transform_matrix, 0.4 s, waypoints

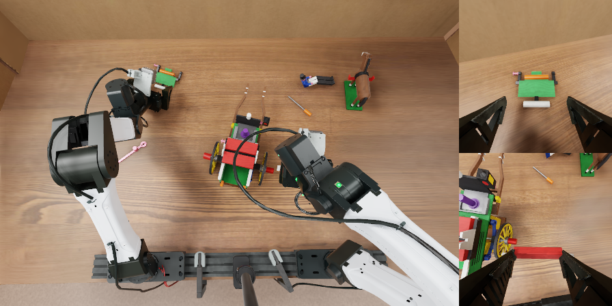R 237 -153 158, 47 -10 -88, -13 -99 5, 65. L 558 260 40, 85 -32 -42, -35 -94 0, 92. Camera 59 26 791, 32 0 -95, -2 -100 0
right matrix: 0.874 -0.129 0.468 0.237 -0.091 -0.991 -0.102 -0.153 0.477 0.046 -0.878 0.158; gripper: 0.065
left matrix: 0.389 -0.349 0.853 0.558 -0.149 -0.937 -0.315 0.260 0.909 -0.005 -0.416 0.040; gripper: 0.092

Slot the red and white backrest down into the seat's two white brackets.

right matrix: 0.496 -0.235 0.836 0.270 -0.120 -0.972 -0.202 -0.016 0.860 -0.001 -0.510 0.210; gripper: 0.025
left matrix: 0.388 -0.349 0.853 0.558 -0.148 -0.937 -0.316 0.260 0.910 -0.003 -0.416 0.040; gripper: 0.091
